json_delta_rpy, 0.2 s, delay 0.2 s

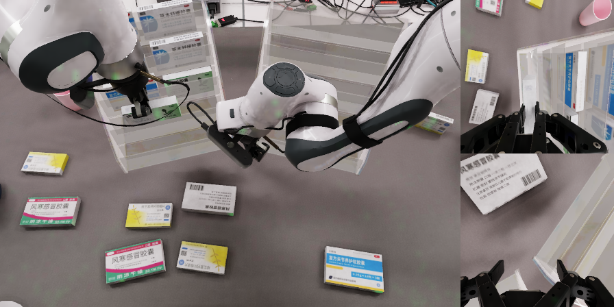R 451 16 54, 22 27 -94, 58 74 35, 88. L 444 211 235, 21 2 -98, 95 22 21, 19. Camera -23 2 799, 52 3 -86, 0 -100 -4

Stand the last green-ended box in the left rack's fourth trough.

{"left": {"position": {"x": 8.1, "y": -11.3, "z": -1.7}, "rotation": {"roll": 0.1, "pitch": -0.3, "yaw": 0.0}, "grip": 0.21}}
